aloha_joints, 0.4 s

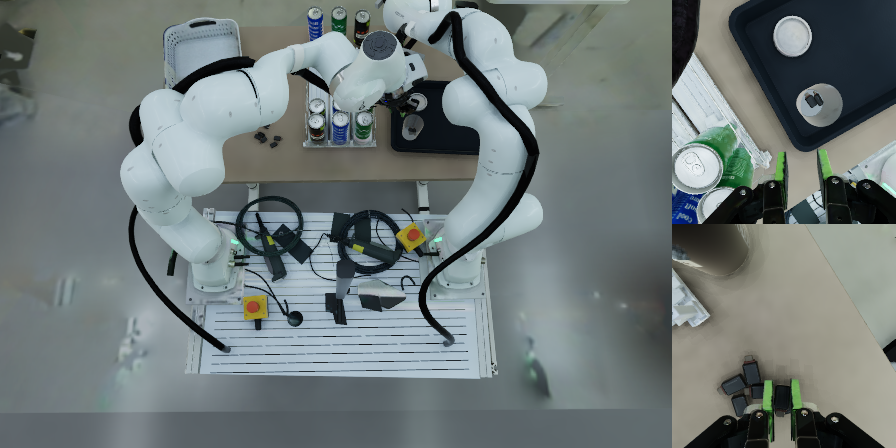R joints 15 34 -3 -89 6 127 -44, 699 -233 26, 6 8 -99, 81 -58 0, 14. L joints -42 11 -19 -104 4 133 -35, 346 -182 173, 14 -26 -96, -47 -87 17, 31. Camera -242 6 1151, 24 0 -97, -1 -100 0
[-0.729, 0.197, -0.331, -1.821, 0.067, 2.317, -0.616, 0.36, 0.258, 0.585, -0.050, -1.550, 0.110, 2.223, -0.767, 0.17]

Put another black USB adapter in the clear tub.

[-0.680, 0.061, -0.332, -1.904, -0.015, 2.248, -0.481, 0.35, 0.264, 0.495, -0.051, -1.595, 0.100, 2.177, -0.756, 0.00]
